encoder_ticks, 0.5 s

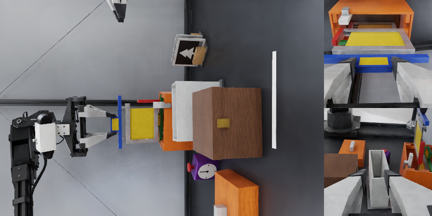R joints -68 -12 60 -75 -71 36, 185 -187 226, 2 100 -7, 100 -2 7, 20. L joints 35 29 -42 1 101 132, 291 58 255, 4 -2 -100, 12 99 -1, 40. Camera -297 11 227, 98 1 -17, -17 0 -98
1274,1906,2730,1198,1240,2461,20,2446,2381,1565,2064,3194,3555,40

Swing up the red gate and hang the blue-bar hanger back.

1274,1906,2730,1198,1240,2461,20,2446,2369,1625,2064,3149,3554,0
